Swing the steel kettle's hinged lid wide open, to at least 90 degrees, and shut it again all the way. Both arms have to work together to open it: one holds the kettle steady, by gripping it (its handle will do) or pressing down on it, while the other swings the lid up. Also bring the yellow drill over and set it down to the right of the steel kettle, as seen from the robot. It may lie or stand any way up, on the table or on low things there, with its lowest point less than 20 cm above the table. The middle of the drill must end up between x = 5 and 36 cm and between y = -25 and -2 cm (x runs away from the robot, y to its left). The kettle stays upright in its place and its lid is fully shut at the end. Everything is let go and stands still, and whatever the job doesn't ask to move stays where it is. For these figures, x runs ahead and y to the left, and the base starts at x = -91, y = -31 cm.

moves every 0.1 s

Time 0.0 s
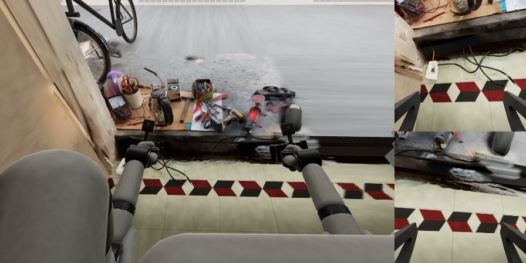C545 R587657382514568572598479500089e574602267 L446655386487566574597524496089e454601270

B505501500
R498498502 B510502501
R498498502 B514503501
R498498501 B518504502
R498499501 B518505502
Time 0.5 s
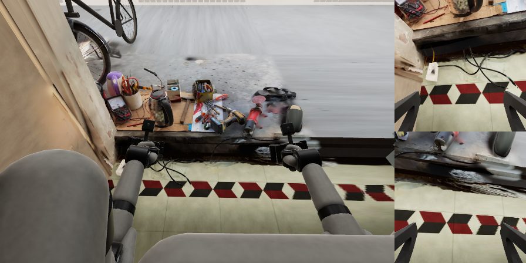C546 R586660381514568572598479500089e574605266 L445657385487566574597524497089e454604267

B519505502
B519505503
B519505503
B519505503
B519505502
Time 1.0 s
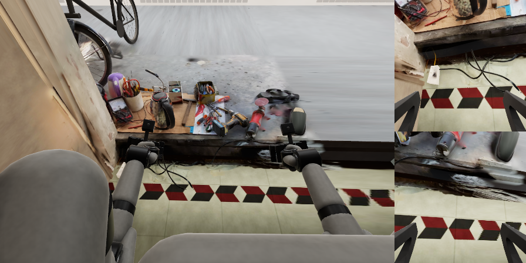C545 R590657382515568572598479499089e576602267 L448655387487566574597524496089e456601270

B518505502
B518505502
B518505503
B519505503
B519504503
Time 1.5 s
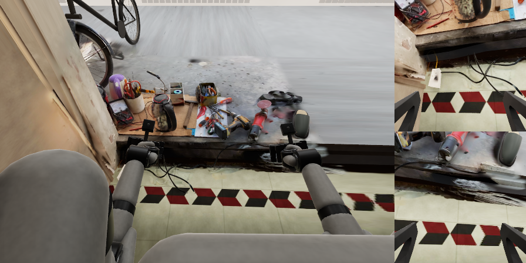C546 R588660379514568572598479500089e575605264 L446657383487566574597524497089e455604265

B519504503
B519504503
B519505502
B519505502
B519505503
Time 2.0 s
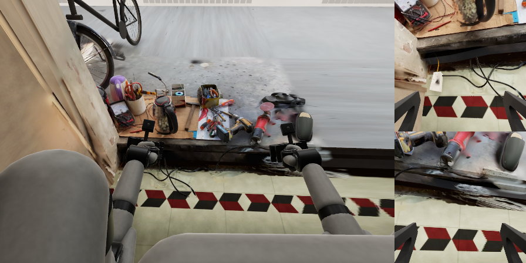C545 R590659381515568572598479499089e575603266 L448656387488566574597524495089e455603270

B519505503
B518505503
B518505503
B518505503
B519505502
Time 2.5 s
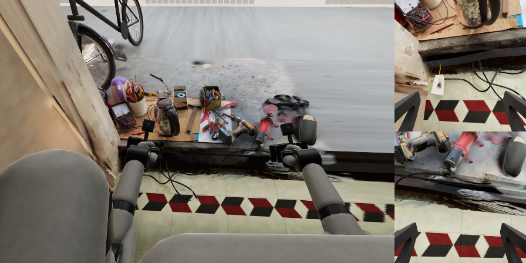C545 R590660382514568572598479500089e577604267 L448657386487566574597524496089e457604269

B519505502
B519505503
B519505503
B519505503
B519504503
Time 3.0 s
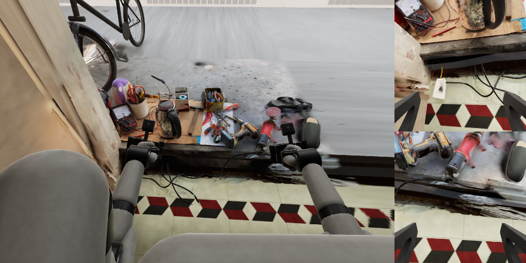C545 R585658384514568572598479500089e572602269 L443655388487566574597524496089e452602271

B519504503
B518504502
B518505502
B518505503
B519505503
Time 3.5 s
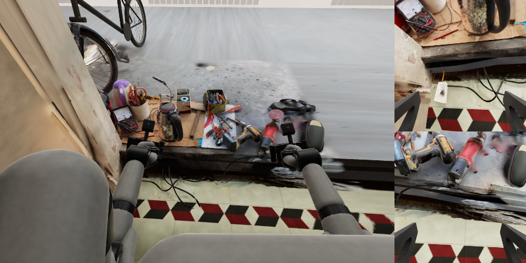C546 R587659380515568572598479499089e572604265 L445657386488566574597524495089e452603269

B519505503
B519505502
B519505502
B519505502
B519505503
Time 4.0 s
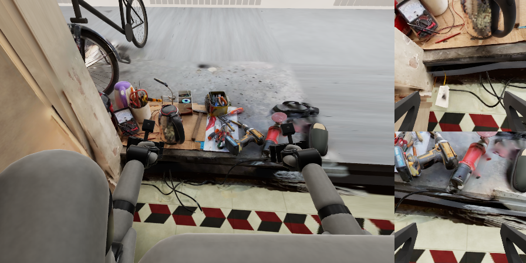C546 R589661379514568572598479500089e576605264 L447658383487566574597524496089e456604266

B519505503
B519505503
B518505503
B518505503
B518504503
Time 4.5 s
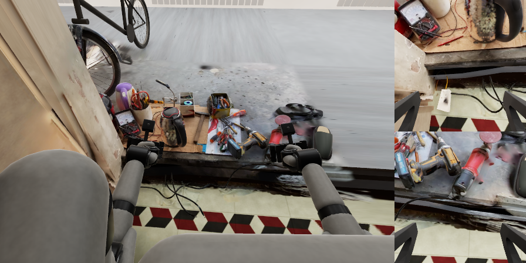C546 R589660380514568572598479500089e576605265 L447658384487566574597524496089e456604267

B519504502
B519504502
B519505502
B519505503
B519505503
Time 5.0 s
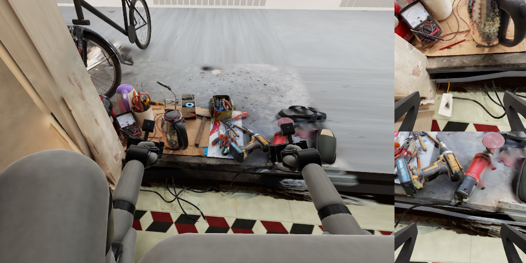C545 R587658386514568572598479500089e575602271 L446655389487566574597524497089e455601272

B519505503
B519505503
B519505502
B518505502
B518505503
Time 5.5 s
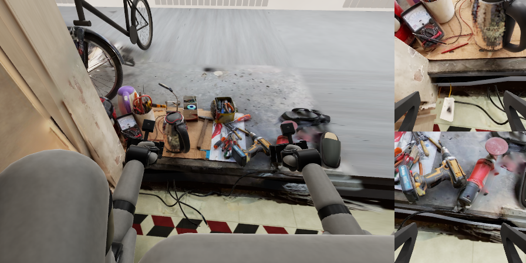C545 R588662382513568572598479501089e577606267 L446659384486566574597524498089e457605267

B518505503
B519505503
B519504503
B519504503
B519504502
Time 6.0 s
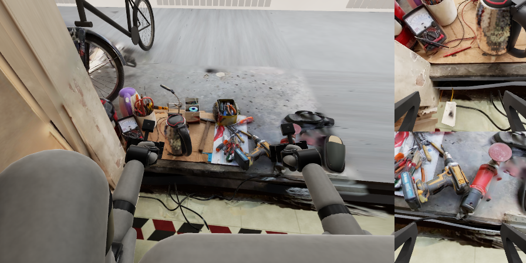C545 R589657379515568572598479499089e575601264 L448654385488566574597524495089e455600267

B519505502
B519505503
B519505503
B519505503
B519505503
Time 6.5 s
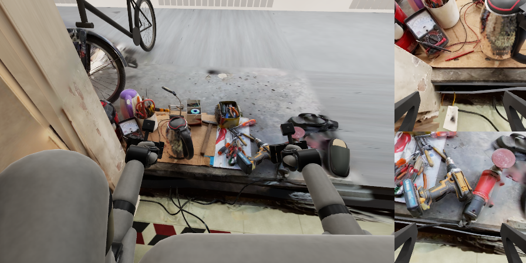C546 R589660381515568572598479500089e576605266 L448657386487566574597524496089e456604269

B519505503
B518505502
B518505502
B518505503
B519504503
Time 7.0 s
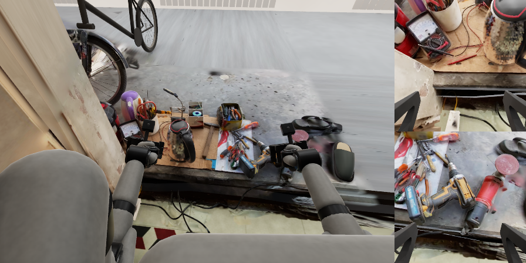C545 R586658379515568572598479500089e573603264 L444656384487566574597524496089e453602267

B519504503
B519504503
B519505502
B519505502
B519505502
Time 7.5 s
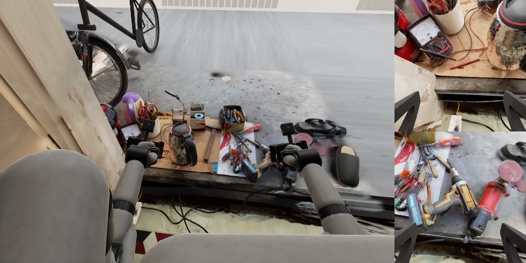C546 R589660381515568572598479500089e575604266 L447657386487566574597524496089e455603269

B519505503
B519505503
B518505503
B518505503
B518505503
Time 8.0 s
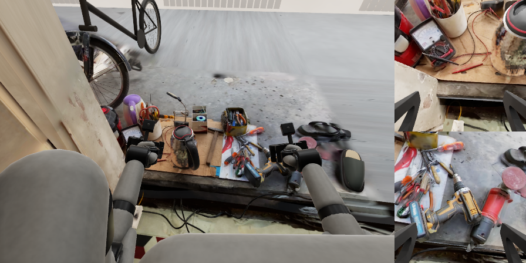C546 R588657377515568572598479499089e573601262 L446654383488566574597524495089e453601266

B519504502
B519504502
B519504503
B519505503
B519505503
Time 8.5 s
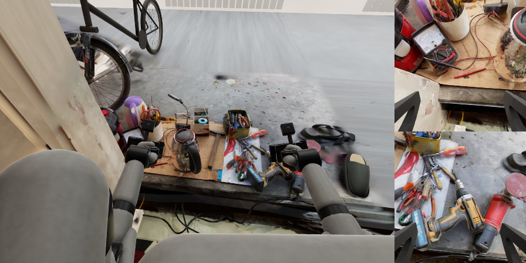C545 R585658377514568572598479500089e571602262 L443655381487566574597524496089e451602264

B519505503
B519505503
B519505502
B519505502
B519505502
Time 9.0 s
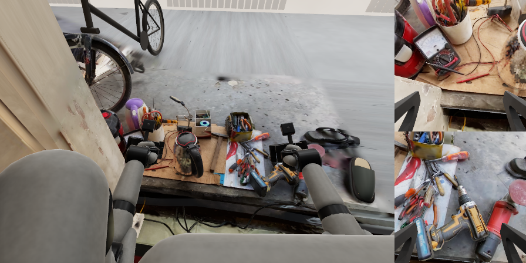C546 R590660382514568572598479501089e578604267 L449657385487566574597524497089e458604268

B519505503
B519505503
B518504503
B518504503
B518504503
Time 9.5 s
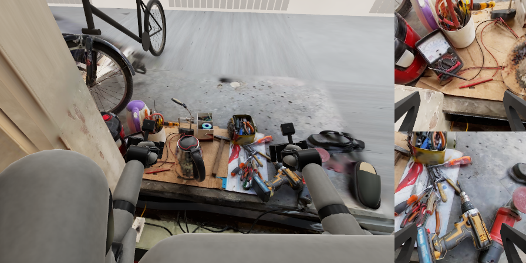C546 R589659380514568572598479501089e577604265 L448656383486566574597524497089e457603266

B519505502
B519505502
B519505503
B519505503
B519505503
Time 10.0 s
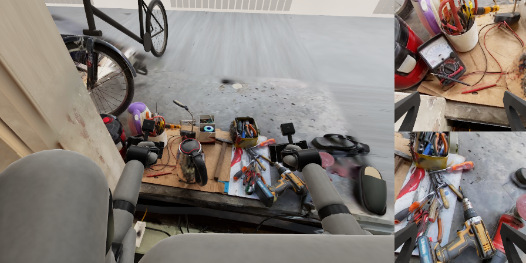C545 R589658380516568572598479498089e574602265 L447655387488566574597524495089e454602270

B519505503
B519505502
B519504502
B519504503
B519504503
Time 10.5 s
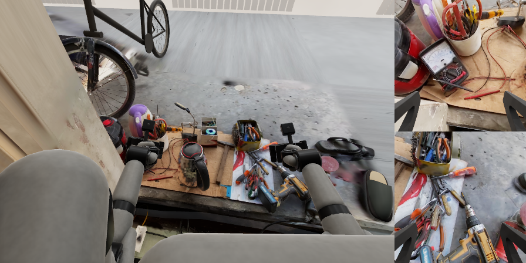C545 R586660380515568572598479499089e572604265 L445657385488566574597524495089e452604268

B519505503
B518505503
B518505502
B518505502
B519505503
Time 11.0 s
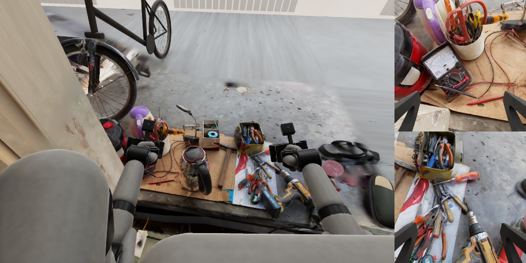C546 R583662379514568572598479501089e571606264 L442659382487566574597524497089e451606265

B519505503
B519505503
B519505502
B519504502
B519504503
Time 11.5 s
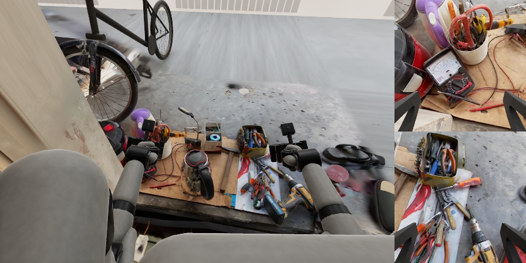C546 R585657381514568572598479500089e572602266 L443655385487566574597524496089e452601268

B519504503
B519505503
B519505503
B519505502
B519505502
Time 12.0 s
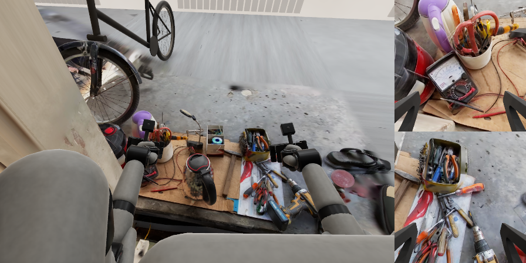C546 R587660380515568572598479500089e574604265 L446657385487566574597524496089e454604268

B519505502
B519505503
B519504503
B518504503
B518504503
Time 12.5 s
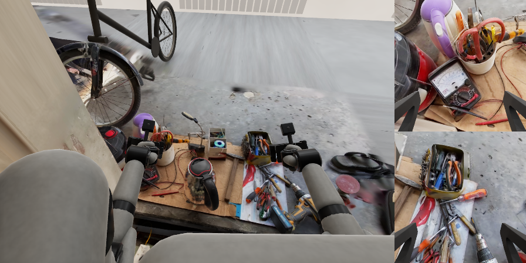C545 R585660379514568572598479500089e572604263 L444657383487566574597524496089e452604265

B518505502
B514504502
B509503501
B505501501
hold
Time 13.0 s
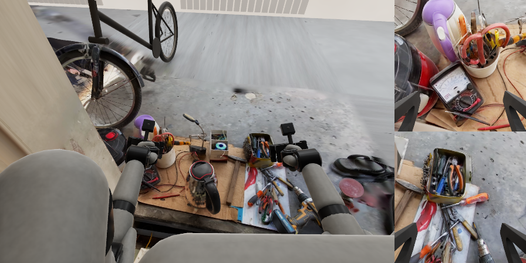C545 R594658384514568572598479501089e583602269 L453655386486566574597524497089e463601269

hold
hold
hold
hold
R492498499499499500500 L503500492501502499467
R484495499498498501500 L505500483502504498467
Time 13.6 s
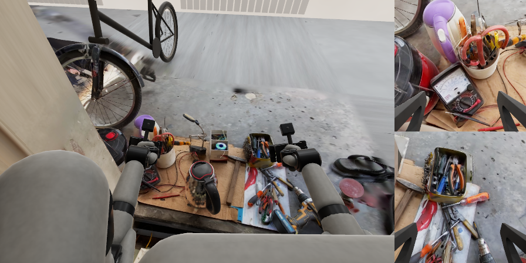C545 R593657384513569571598480502089e582602269 L453653386487565575597523496066e462602266

R468491498497495501500 L511503468504508496480
R460488497496495502500 L517507457504511495500
R448485496494493502500 L525508447505513494500
R444483496494493503500 L529507444506514494500
R441480497494492503500e481501509 L536508445507515493500
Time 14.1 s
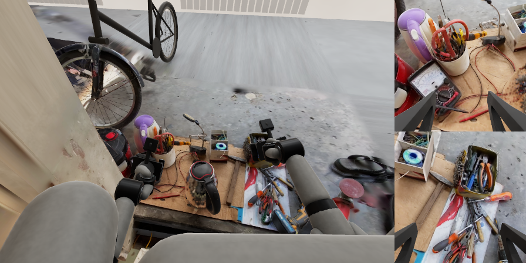C545 R570652381503576564597483515089e579602270 L466654365510555583596515478055e457604242

R442479498494493503500e478500511 L539510446506515493500
R440480498494492503500 L541509450507515493500
R439479498494492503500 L544508452507515493500
R442478499495493503500 L547511454506515493500
R442478499495492503500 L553512456507516493500
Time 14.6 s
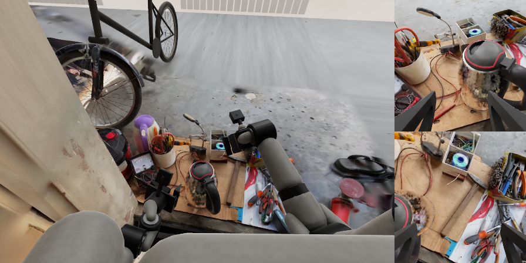C545 R541643379491583555595490530089e569600278 L487656342537540584589509456055e456602224

R441481497494492503500 L552517461507516494500
R442483495493492502500 L551524463506515494500
R446483496494493502500 L547524475506514494500
R451483498495494503500 L543523485506512494500e511509520
R462487498496495502500 L531519499505509496500e511511527
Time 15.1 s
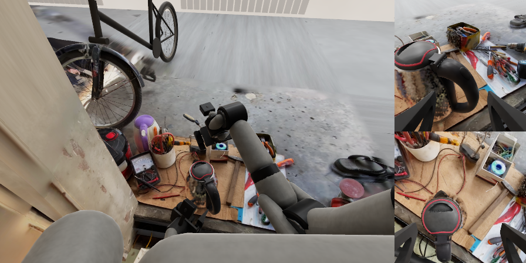C545 R515635377482588545591498542089e557595286 L511668327560527575577505436055e460603225

R468490498496496501500 L522516507505507497500
R478493498497497501500 L515512510504505498500
R484494499 L513509508503504498500
R492497499e491498501 L509503505502503499500
R496500498 L505501502
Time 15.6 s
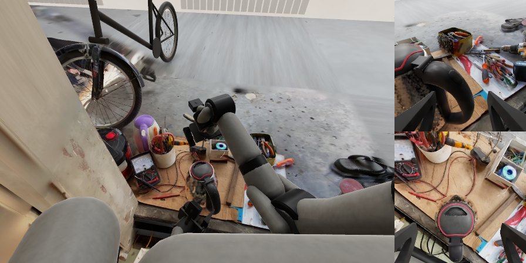C545 R508632377480589542589499545089e552592289 L515673330565521573573506432055e465607233

R497501498 L503499500
R497502497 L503500499
R497501498 L503500499
R498500498 L503500499
L503500499
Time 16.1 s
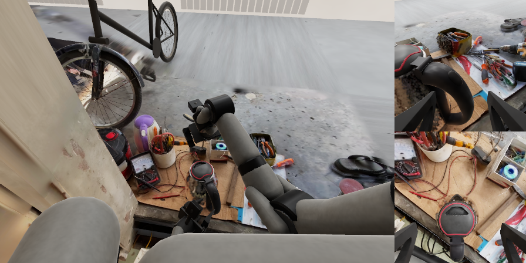C545 R507633376480589541589500545089e552592289 L516673330566521572573507432055e465607234

hold
hold
hold
R500507500e500506501 L500507500e500507500
R500514500e500513502 L500514500e500514500
R500520501e500519502 L500520500e500520500
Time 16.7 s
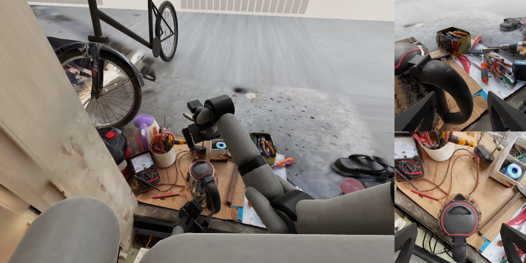C545 R500633377479589541589501545089e544592289 L509673331567521571572507431055e457607235

R502522502e500521501 L500523500e500522500
R502522502e500521501 L500523500e500523500
R502522502e500521501 L500523499e500522500
R502522502e500521501 L500523499e500522499
R502522501e500522501 L500523499e500523499
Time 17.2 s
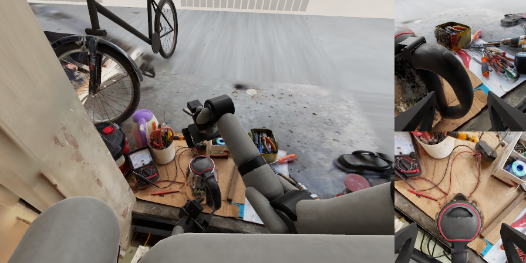C545 R501634373479589541590501544089e545593285 L510673327567521571571507430055e457607232

R502522501e500522501 L500523499e500523499
R502522502e500522501 L500523499e500523499
R502522502e500521501 L500523499e500522499
R502521502e500521501 L500523500e500522500
R502521502e500521501 L500523500e500522500
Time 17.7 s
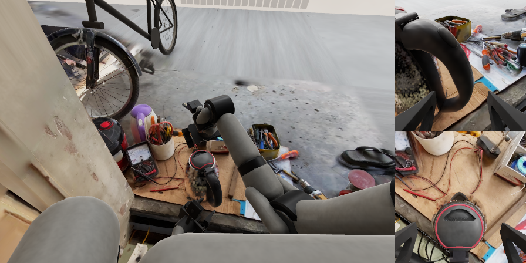C545 R500635374479589541589501545089e544594286 L510675328567521571571507430055e457609232

R502522502e500521501 L500523500e500523499
R502522502e500522501 L499523499e500523499
R502515502e500515501 L499517500e500517499
R502509502e500509501 L499511500e500510500
R502505502e500505501 L499506500e500506500
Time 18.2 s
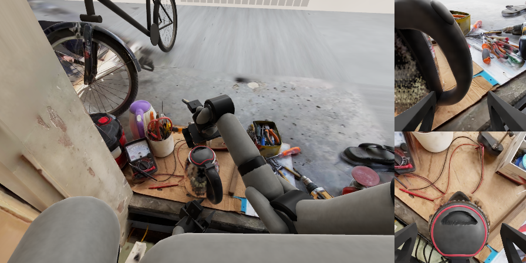C545 R500635372479589541590501544089e544594284 L509675326568521571571506430055e456609231

R502504502e500504502 L499505500e499505499
R501505501e500505502 L498504501e499506499
R501505501e500506502 L498505501e498507498
R502505501e500507502 L498505501e497507498
R502506502e500506502 L497505501e498507498
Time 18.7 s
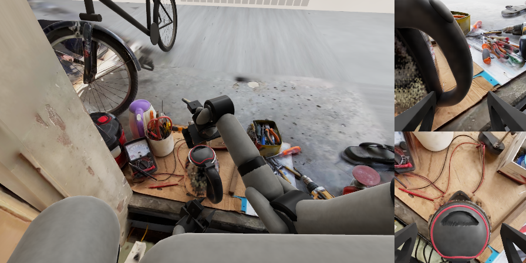C546 R501635374479589540590501544089e546594286 L512674329568521571571507430055e458609233

R502504502e500504502 L497506499e498505498
R503503502e500504501 L497506499e498505498
R503503502e500505502 L497507499e498505498
R501504502e500506502 L498506500e498506498
R501504502e500506502 L498503502e497507498
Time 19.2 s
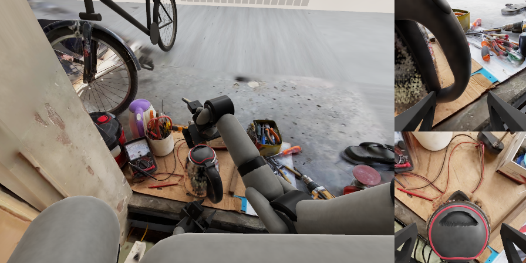C546 R502636374479589541590501544089e546594286 L512675328568521570571507430055e458609233

R501505502e500506502 L497504501e498507498
R502503502e500504502 L497507499e499505498
R502503502e500504502 L497506500e498505498
R502503502e500505502 L498506499e498506498
R502504502e500506502 L498504501e498506498
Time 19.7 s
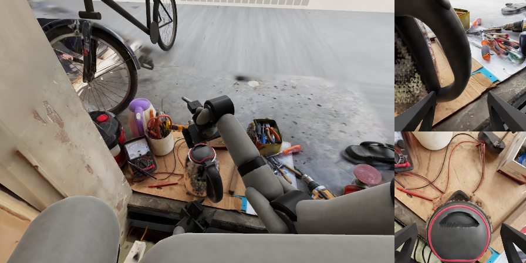C546 R497638374479589540589501545089e542596287 L507677329567521571571507430055e455611233

R502504502e500505502 L497504501e498506498
R502502502e500503502 L497505499e498504499
R502501502e500502502 L497504500e498503499
R502500502e500502502 L497504499e499502499
R502500502e500502502 L497504499e499502498
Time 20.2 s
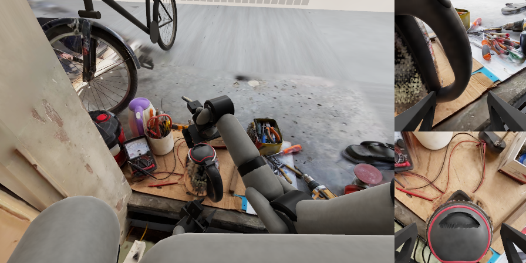C546 R497638374479589540589501545089e542596287 L507677329567521571571507430055e455611233

R502501502e500502502 L497502500e499502498
R502501501 L498502500
R502501502 L499502500
hold
L499502500
L499502500
L499502500
L499502500
L499502500
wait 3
R500504500499500499500 L503502504
R499506500 L507503508
R498509500498500499500 L513504513
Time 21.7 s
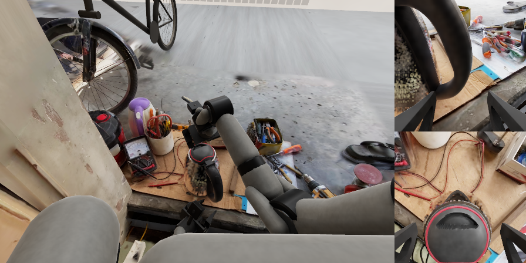C546 R497639375480589540589500545089e541596288 L508679330567522571572506431055e456612235

R497510501498500500500 L517502518
R498511502498500500500 L518502520
R498511503498500499500 L519501519
R498510502497500499500 L518501517
R497507501 L517500514
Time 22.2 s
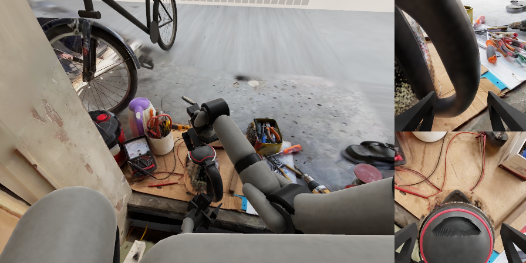C546 R497644376482591537589499545089e540594289 L514681337566522571572506431055e462613242

R497504501 L514500511
R497505500 L511500509
R498505500498500500500 L508499507
R498504500 L506499506
R497501500 L505499504501501500494
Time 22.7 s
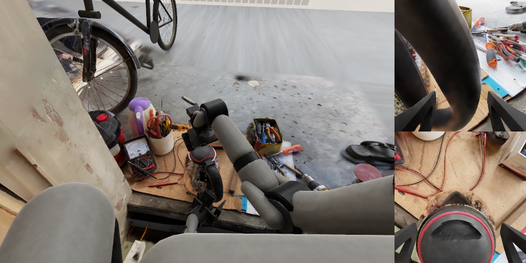C546 R497645376483592536589499545089e540593290 L517682340567522571572505431054e465613246

R497501500 L504499503501501500494
R498502499 L503498502501501500488
R499502499 L503499501501501500488
L503499501501501500488
L503499501500501500488
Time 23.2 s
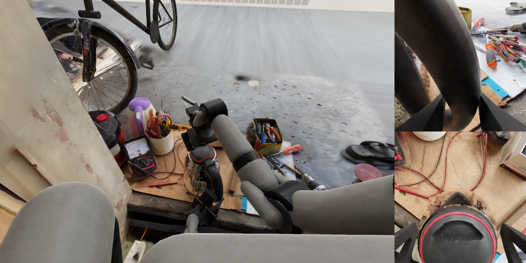C546 R496645376483592536589500545089e539593290 L518681340567521571572506431032e465613247

L503499502500501500488
L501500502500500500488
L500500501500500500488
L500500501500500500494
L500500501500500500494
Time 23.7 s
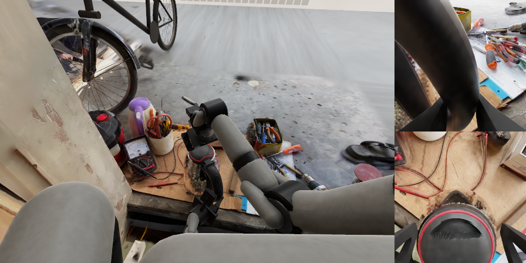C546 R496645376482592536589500545089e539593291 L518681341567521571571506430028e465613247

L500502500500500500494
L500502500500500500504
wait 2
R498505500
R497510501499500500500
R498514499498500499500
R501514498
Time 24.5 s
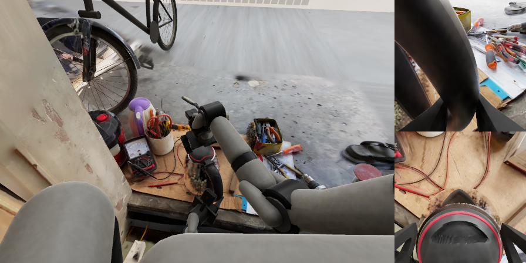C546 R496649375483593534589501545089e538592291 L518681341568521571571506430028e465613247

R501510498499500499500
R502511496498500498500
R504510493
R504507493498500499500
R505506493
